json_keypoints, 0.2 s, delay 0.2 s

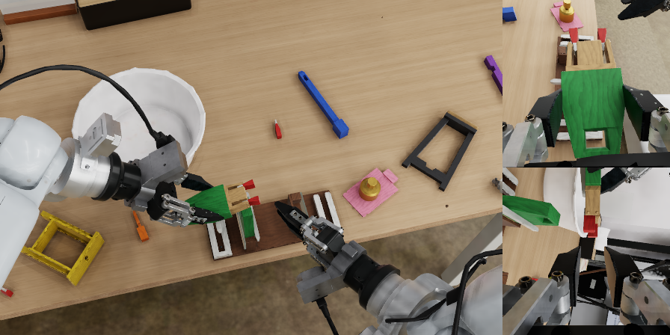R 512 -50 171, 84 48 -24, 18 17 97, 22. L 556 43 150, -13 -76 -64, -98 2 18, 52. Camera 181 80 1010, 44 -11 -89, -24 -97 0
{"right": {"points": [410.6, -107.7, 199.6, 507.9, -53.6, 150.1, 515.6, -46.4, 191.1]}, "left": {"points": [571.5, 134.0, 227.3, 520.9, 43.9, 156.6, 591.5, 42.7, 143.9]}}

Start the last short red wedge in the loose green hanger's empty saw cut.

{"right": {"points": [411.5, -104.3, 198.3, 508.5, -51.0, 145.6, 517.3, -42.5, 194.0]}, "left": {"points": [571.5, 134.1, 227.3, 541.1, 43.6, 152.9, 571.4, 43.2, 147.5]}}
